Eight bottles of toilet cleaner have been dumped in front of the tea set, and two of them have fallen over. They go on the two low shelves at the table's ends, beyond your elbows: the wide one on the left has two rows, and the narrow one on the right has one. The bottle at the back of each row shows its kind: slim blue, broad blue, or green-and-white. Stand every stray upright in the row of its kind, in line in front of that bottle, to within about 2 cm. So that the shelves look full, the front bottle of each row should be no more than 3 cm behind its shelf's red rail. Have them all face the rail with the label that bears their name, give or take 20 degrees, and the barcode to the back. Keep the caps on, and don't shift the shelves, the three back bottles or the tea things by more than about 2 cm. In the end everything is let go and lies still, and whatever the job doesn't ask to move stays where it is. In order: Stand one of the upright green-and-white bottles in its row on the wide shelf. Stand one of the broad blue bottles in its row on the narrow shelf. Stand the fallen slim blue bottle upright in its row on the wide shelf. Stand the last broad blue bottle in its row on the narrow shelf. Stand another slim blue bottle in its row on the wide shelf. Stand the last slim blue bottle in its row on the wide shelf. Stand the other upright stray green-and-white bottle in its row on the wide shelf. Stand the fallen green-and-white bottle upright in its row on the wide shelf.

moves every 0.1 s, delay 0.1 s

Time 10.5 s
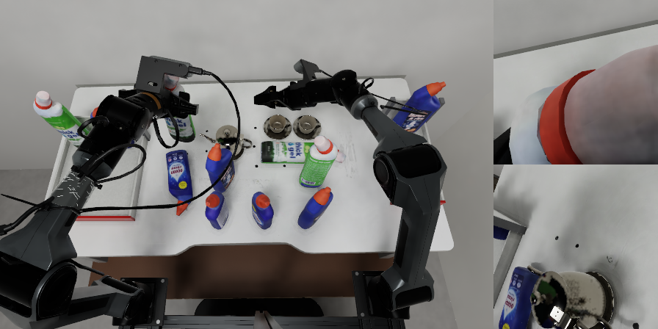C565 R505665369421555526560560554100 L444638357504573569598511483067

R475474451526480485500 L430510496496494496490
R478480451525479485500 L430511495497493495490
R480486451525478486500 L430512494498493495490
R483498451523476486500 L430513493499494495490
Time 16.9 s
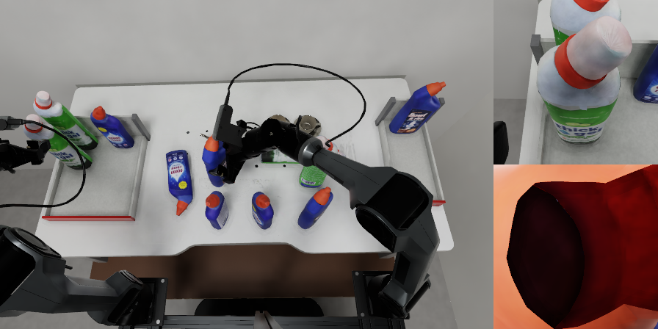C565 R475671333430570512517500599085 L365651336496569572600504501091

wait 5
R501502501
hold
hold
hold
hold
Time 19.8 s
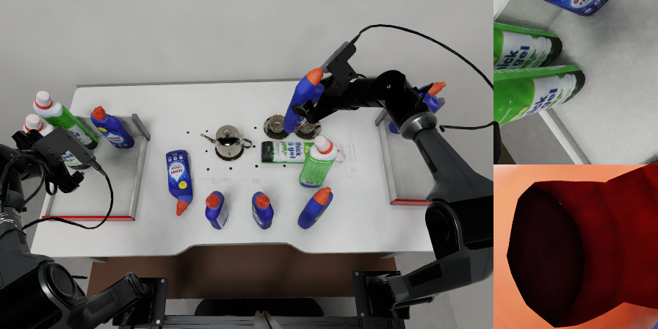C565 R539646364441563550568505573085 L389658328484587547557547433099

R577509501501511496490 L527516504491528519500
R576514496500510495490 L528516505492529519500
R575517491499510495490 L529517505492529518500
R574518488499511496490 L530518506492530518500
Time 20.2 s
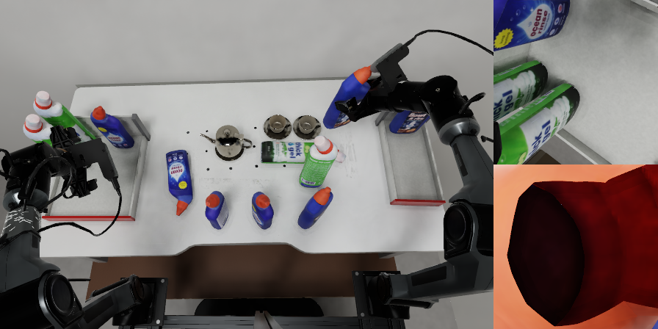C565 R567651365454566559578500562085 L399664329481588543522546414099

R573519485499512498490 L531519505493530517500
R572519483499512499490 L531520505493531517500
R571521481499513499490 L532522504493531516500
R570523479499514499490 L533523503493532516500
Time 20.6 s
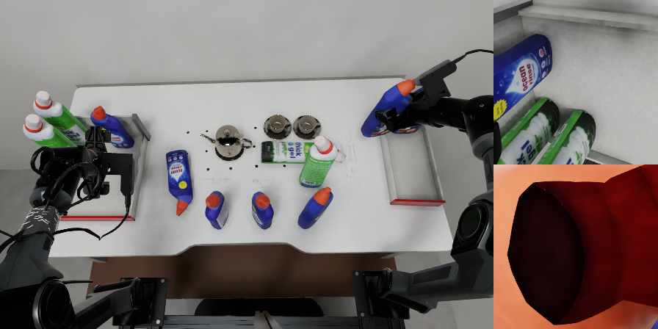C565 R597658359468568566589497546085 L412669330480588543480539410099

R564529478498513500490 L534526502493532516500
R559533478498513501490 L535527501493532516500
R542533483497510502490 L535527499494533515500
R527530487497507503490 L536526498494533515500
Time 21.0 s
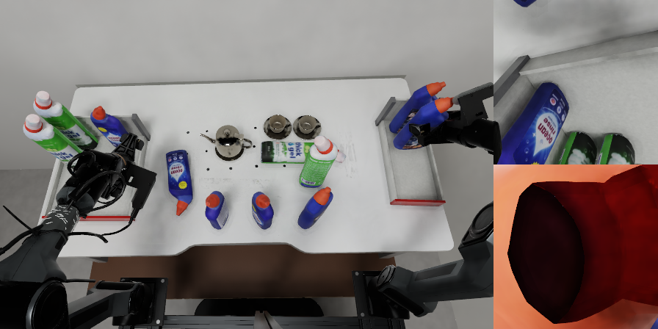C565 R617666353480569569595496532085 L422675330480588544449529419099

R510519493497502503490 L536526496494534515500
R499510497498499503490 L536526495495534514500
R493506499499498504490 L536527492495534514500
R492505500499498504490 L537527490495534513500
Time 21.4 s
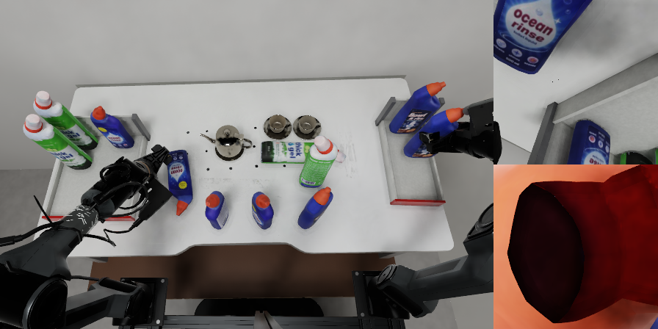C565 R621670351483570569596495528085 L435683328484587546417513446099

R492505500499497503490 L535525489496533512500
R491505500499497503490 L533524488496531512500
R492505500499498503490 L526520489497525509500
R494503499499498503490 L519517491497519507500
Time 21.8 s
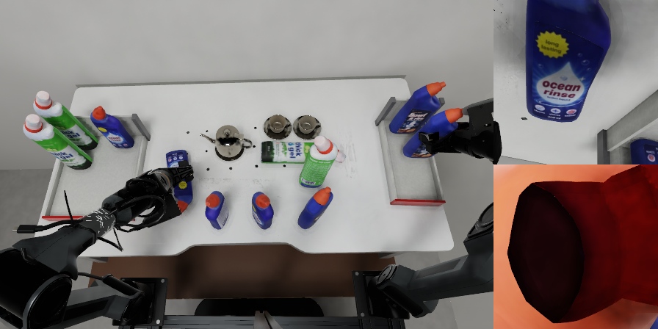C565 R621671351482570569596497529085 L445688325488587548404502472099

R496502500 L511512493498512504500
R497500500 L506510495498507503500
L503508496498505502500
L502508496498504501500
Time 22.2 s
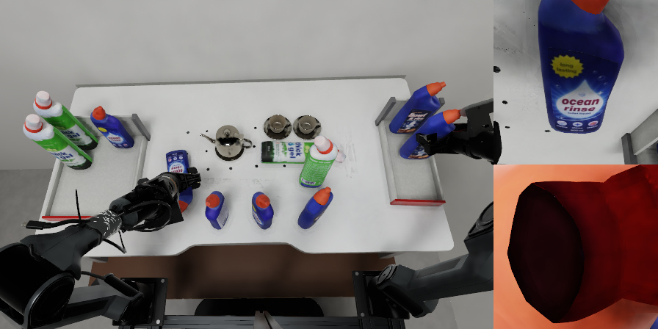C565 R620671351480570568595499530085 L447689324489587549402500478099

L501508496498503501500
L501508496498503501500
L501506497498502501500
L501503498
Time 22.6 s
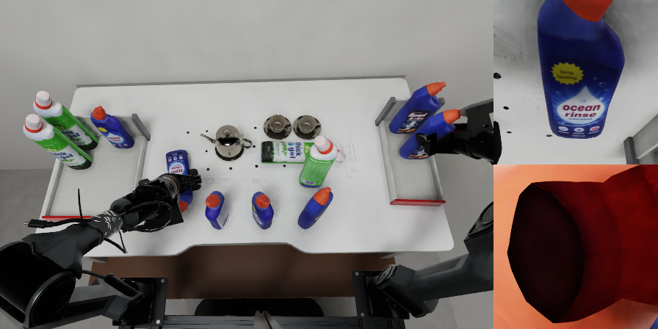C565 R619671351480570568595499530085 L447691323490587548402499480099

L501502499
hold
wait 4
R500508500 L498506504
R499516500 L497512509501500501500
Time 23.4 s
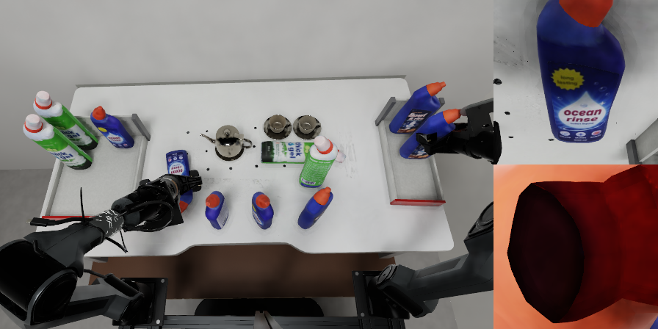C565 R619671351479570568595499530085 L447692324490588547402499482099

R499522500 L496521513
R500525500 L496526515502499500500
R501521499 L496526515
R502517499 L497524515502500498500
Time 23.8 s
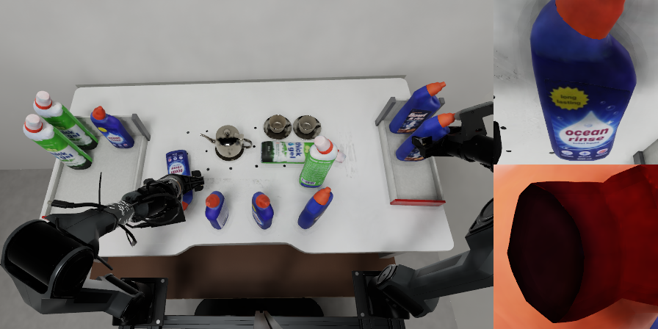C565 R619677351479570568595499531085 L447700327490587548402498482099

R502511499 L496519514
R501508499 L496517513
R501506498499501501515 L496513511
R500505498499501501515 L497510511
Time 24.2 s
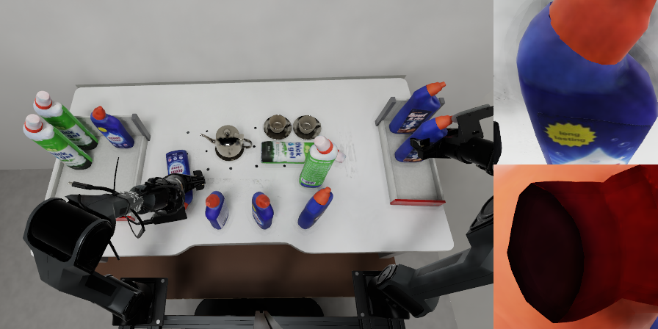C565 R619677352480569569595498530093 L446708330492587548401499484099

R500505498499501501512 L498506511
R499509495 L498504511
R500510487496499501500 L498503510
R502508481496499501500 L498502509
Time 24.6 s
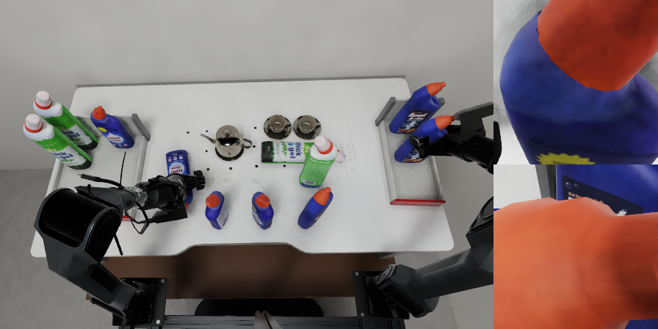C565 R620677352480569570596499529099 L446710332492588548401499484099

R504502471496499501500 L499500508
R507497464497499500500 L499498507
R508494461497499500500 L499497506
R508494460497498500500 L498497505
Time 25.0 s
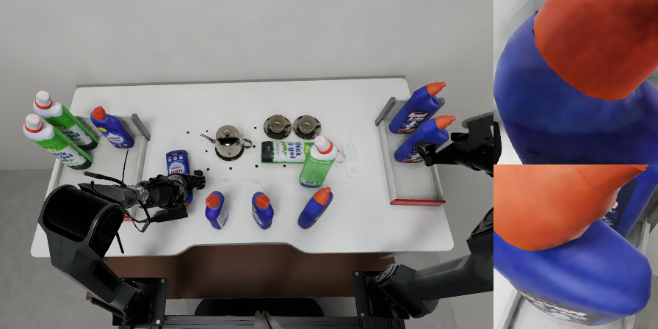C565 R623674342480569569596499528099 L446711332492587548401500484099

R505496466497498500500 L498497505502498500460
R503499471498498500500 L498497505502498500460
R499503481 L499498505501499500460
R498505489 L499498504501499500460
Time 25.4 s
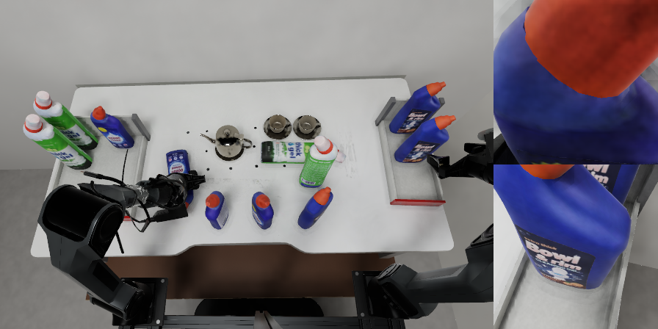C565 R625671335480569569596499529099 L446711333492587548401500483068

R497506494498498501500 L499498503501500500460
R497506495 L499498502501500500460
R498506495 L499495502
R498506495 L499492503
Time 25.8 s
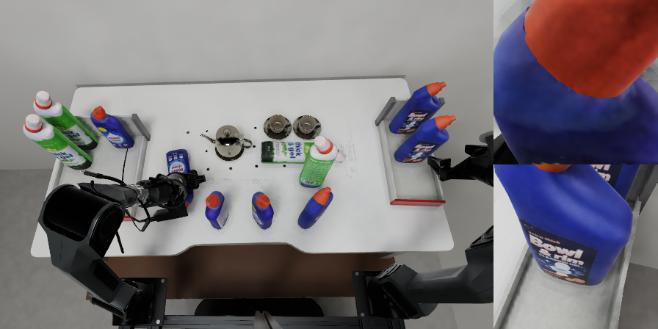C565 R625671334479569569596499529099 L446711333492587548401500483068

R499506496 L500488503
R499505497 L500484502
R499503498 L501479502
R499502499 L502476504503499499490
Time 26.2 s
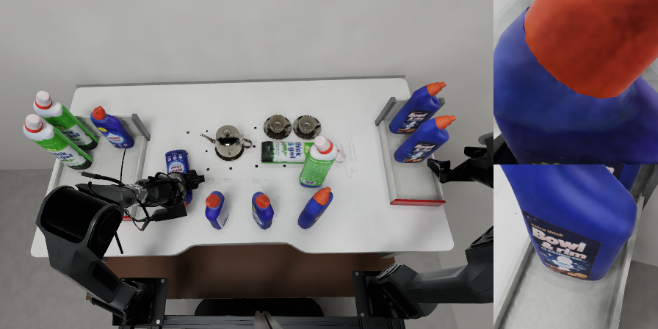C565 R624672333479570568595499530099 L445708332491588546401499483068

L502474505503500499490
L500474505503499500490
L499475504
L499476503
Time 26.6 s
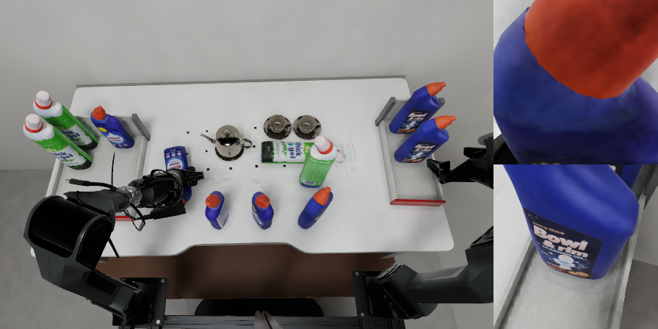C565 R624672333479570568595500531099 L445703333491588547402499482068

L501482503
L502486504
L503489504503501499490
L503489504503501499490
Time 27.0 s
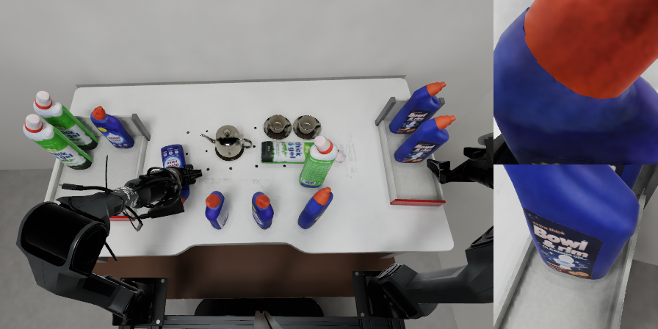C565 R624672333478570568595500531099 L444702333490588546402499481068

L503489504503501499490
L503490504503501499490
L502492504
L502495502
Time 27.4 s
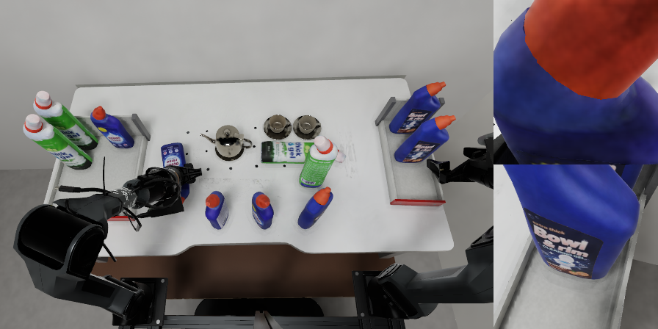C565 R624672333478570568595500531099 L445700333491587548402500482068

L501497501
hold
hold
hold
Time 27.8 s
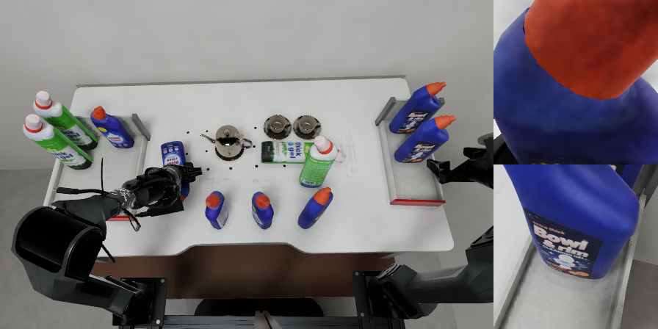C565 R624672333478570568595500531099 L445699334491587549402500482068

hold
R490500496499498500500 L499499501501497498490
R481500491498496500500 L497497502502494495490
R460499482497491499500 L493494503504487490490
R444496476497487498500 L489491505505481485490
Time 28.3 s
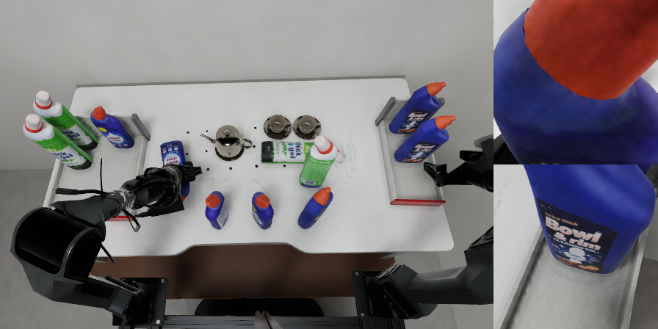C565 R619674330476572565594502533099 L445698334491586550403503477068

R432496470497484498500 L486490505506476481490
R427497467497482499500 L486490504506475479490
R426498464498481499500 L486491502506473478490
R426499462499480499500 L485491502506473478490
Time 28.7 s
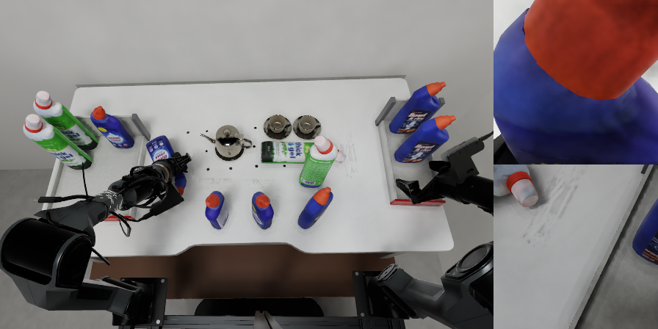C565 R595673319464574556586503551099 L439693337493583555415524453068

R428499459501479499500 L485491501507473477490
R429500458502478500500 L485490501507474476490
R434501457503478501500 L486491501507474476490
R438501457504478501500 L486491502507475477490
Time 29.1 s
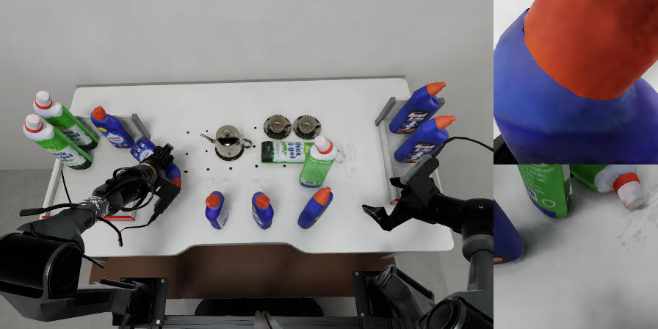C565 R571673304451574546570503571099 L433689338494580559441545433068

R453501465504482501500 L486492502507474475490
R466500474504487501500 L486492502508475475490
R482499486503493501500 L486492503508475475490
R492498495502497500500 L486492505508475475490
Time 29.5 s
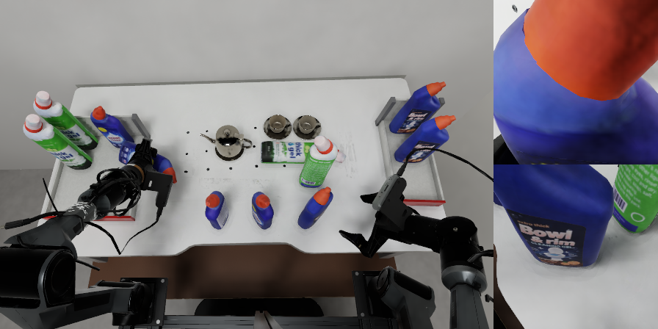C565 R558674294442572539557501582099 L426686339494577563475560424068

R497497499 L486492507509475474490
R498497501 L486492508510476473490
R499498501 L485491509511477473490
R499498502 L485489510511477473490
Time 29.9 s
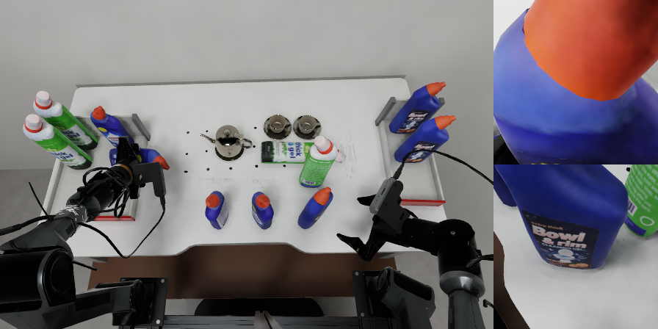C565 R557674293442572539556501583099 L420684340494574567513568428068

R500498502 L485488511511478472490
R500498502 L485489511512479472490
R501499502 L485489512512480472490
R501499502 L485489513512480472490
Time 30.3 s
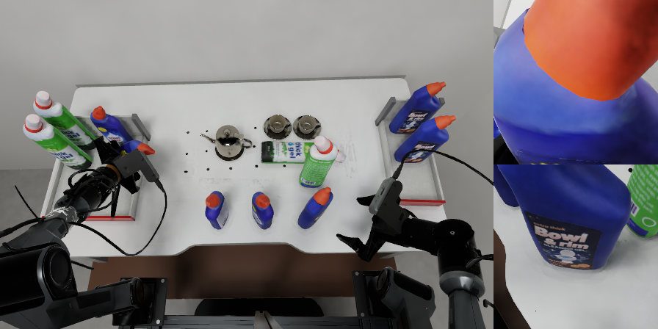C565 R557674293441571538556501583099 L412680343493567574549567444068

L485491513512480470490
L484490513512481470490
L483489514513482469490
L483489514513482469490
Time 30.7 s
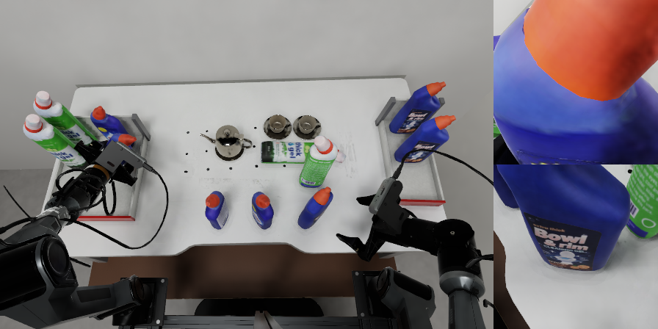C565 R557674294441571539556501583099 L405678345493562578578552466068

L484491514513484469490
L485493513513485469490
L486495512512486469490
L488496512511488470490
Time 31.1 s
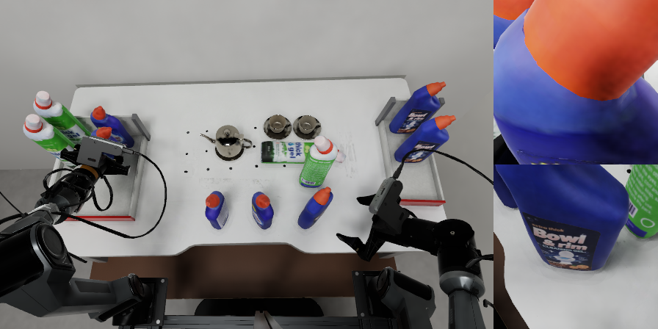C565 R557674294442571539556501583099 L398678347494556583596527489068

L492496510510491476490
L496496509509494481490
L500495507507497488490
L502493507506499493490
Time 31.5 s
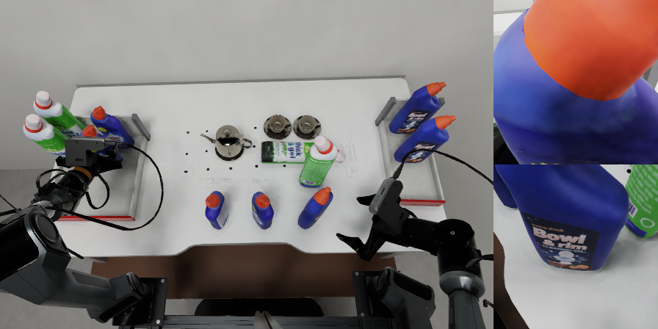C565 R557674294442571539556501583099 L395679348496554584600508500068

L502493506506500495490
L502493506506501496490
L502493506505501496490
L502493506505501496490
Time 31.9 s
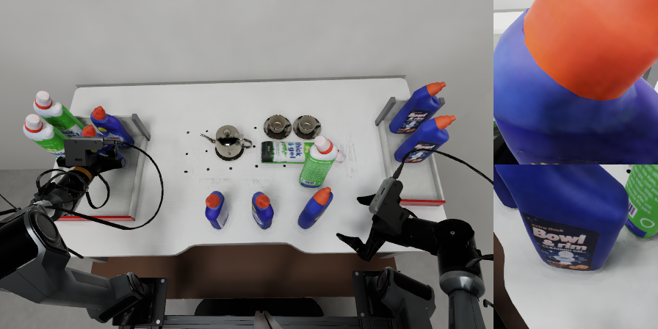C565 R557673294442571539556501583099 L395679349496553585600507500068

L502494505504500497490
L502496503503501498490
L502498502
hold
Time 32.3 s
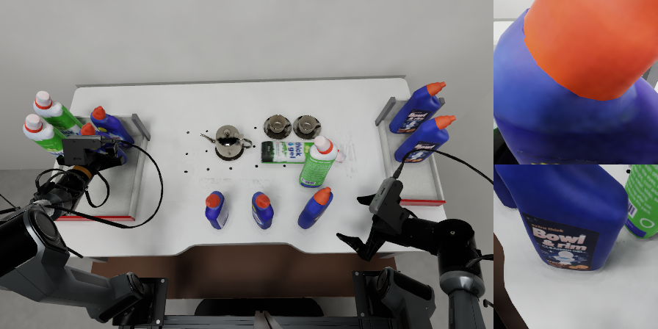C565 R557673294442571539556501583099 L395678350498550587600504500068

hold
hold
R495502504 L499507500500499500490
R491504508 L499514500
R483507513 L499518500500498501490
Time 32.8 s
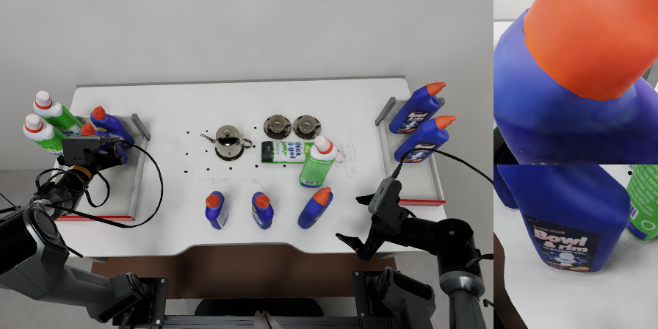C565 R554673295441571539555498584099 L394680351498549587600503501068

R478509516 L500520498
R472514519499502502500 L501518497
R469517520498502502500 L503515498
R472517518498502501500 L504509498
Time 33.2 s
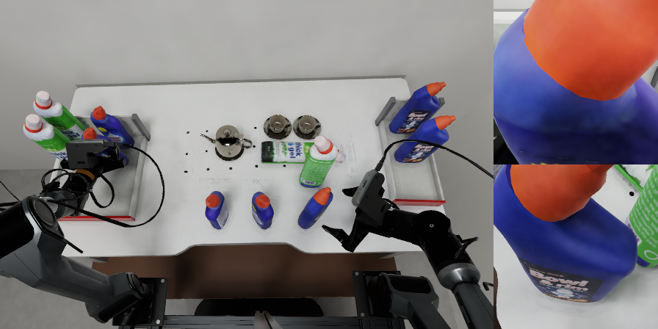C565 R546675301440569540555498584099 L393685350495549587600504503068

R477515516 L504504499
R485512512 L505503498499501500526
R489509509 L505504498499501500526
R494506505 L505504497499501500520
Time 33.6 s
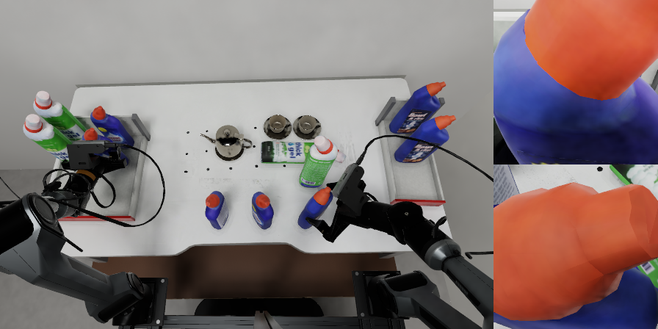C565 R540680306441570540557500582099 L394683351496546589600504503090

R497504502 L504508495497501500500
R499503500 L503506487495501500500
R500504499 L503503481495500500500
R500504499499499499460 L502497471495500500500
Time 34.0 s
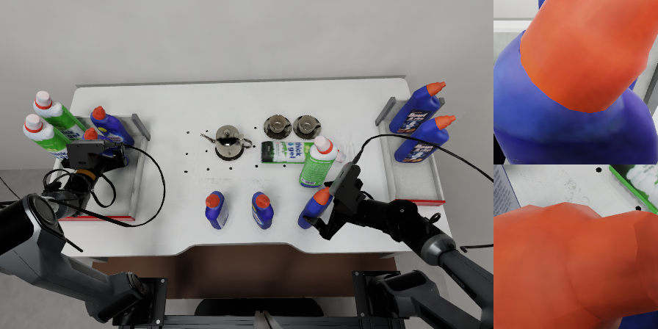C565 R539680306441570541557500582099 L395682350497546589600504501092

R500504499499499499460 L501494464495500500500
R500503500499499499460 L500491461495499499500
R500503500499500500460 L501490461496500499500
R500498500500500500460 L501493467496500499500
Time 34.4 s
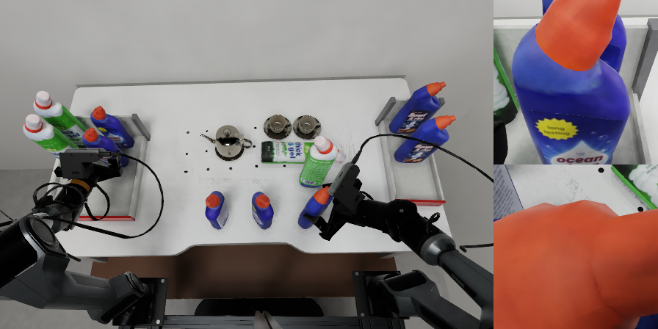C565 R539680306441570540556500583088 L395676340497547588600505501092

R500493501 L501497472496500499500
R500488500 L501502482496499499500
R500484500 L501505489497499499500
R499477500 L501506494497499499500
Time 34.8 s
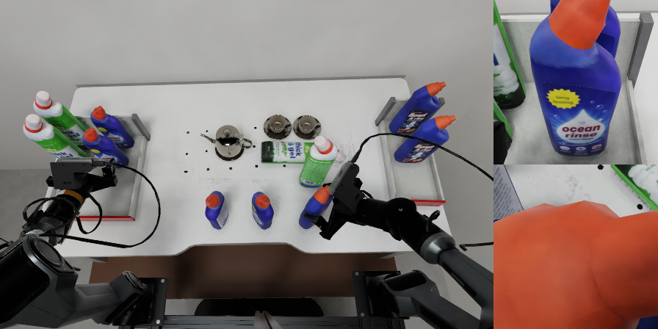C565 R540680305443573538556500583088 L395674334497548588600505501092

R497470501502499503490 L500506495
R496465502503500503490 L500506495
R496464503504500503490 L500507495
R497472504503501503490 L500506496
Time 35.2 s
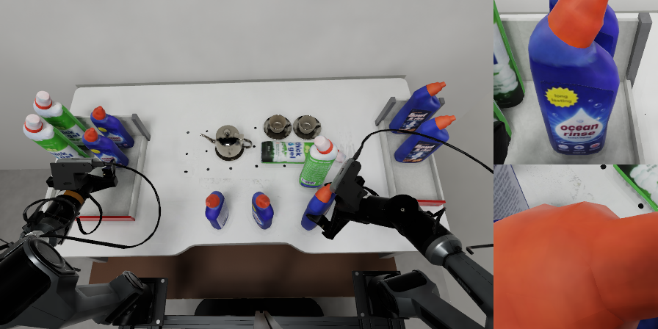C565 R540675305443573537556501583088 L395674333497548588600504501092

R497479503503501503490 L499505497
R497483503504500503490 L499503498
R497483504504501503490
R497483504505500503490
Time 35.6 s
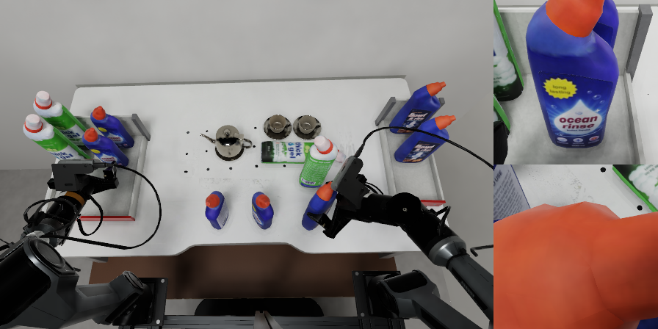C565 R540674304443574536556503583088 L395675333497550587600504501092

R497483505505501503490
R498486505504501503490
R498491503502501502490
R499496501
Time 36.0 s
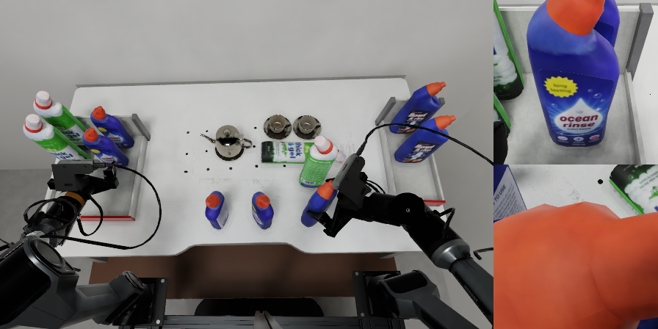C565 R539670306442571539555500583088 L395675333497550587600504502092

hold
hold
hold
hold
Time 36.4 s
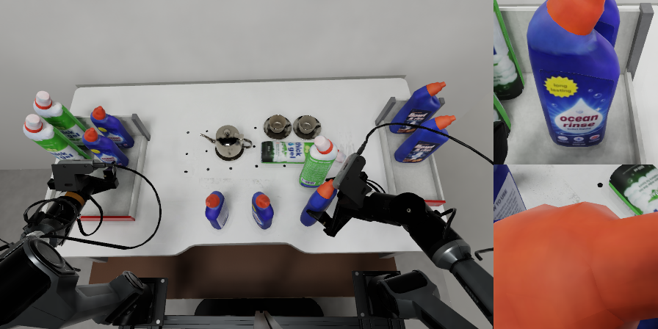C565 R539670306441571539556501583088 L395675333497550587600504502092

R509500503500503500490 L510497501499501501485
R519501506499507499490 L521494501498501502485
R538500516499514499490 L542485500497502504492
R553499523500520498490 L557479498497502504500
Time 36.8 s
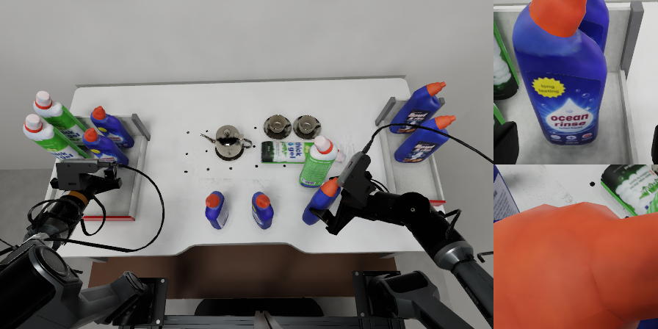C565 R546669309445571544565503576088 L404672333497552585600509498078

R566496529501524497490 L566473491498503502500
R571493531502525497490 L569472485499503499500
R575492528502524497490 L570471478500505495500
R576493525501523498490 L570472473500506492500
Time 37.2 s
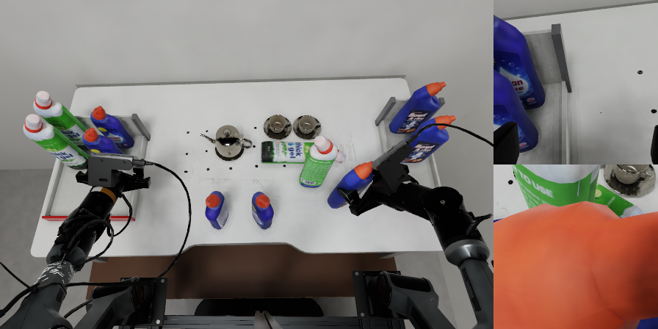C565 R571665320463570561585499552088 L429662328503552585599510490078

R576494520501522499490 L567473466498509488500
R576494516501521500490 L565472462497511486500
R577495511502520500490 L563473456494515486500
R577496508502518499490 L562476450491517486500
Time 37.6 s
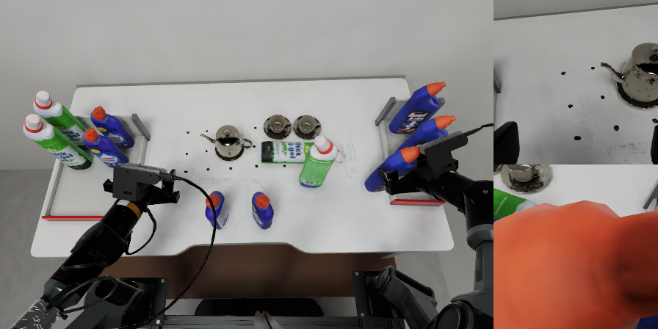C565 R594663326480569570595497531087 L449655317520553583597498478078

R569504503501515500490 L552489449488517493500
R560510499499511500490 L543501450485516498500
R540518496498506502490 L529517454485514509500
R525522494496503504490 L520527457486512516500
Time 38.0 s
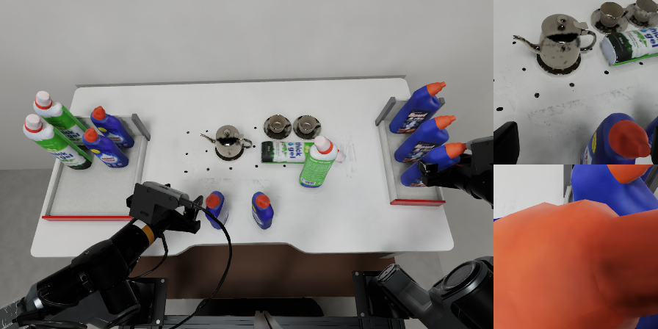C565 R617665326493569572599495514087 L466656298538565566590491458078

R510517496497500504490 L512526467490509517500
R502510498498499503490 L507522477493506515500
R498504499 L504511488497503509500
R497503499 L503504494498501504500
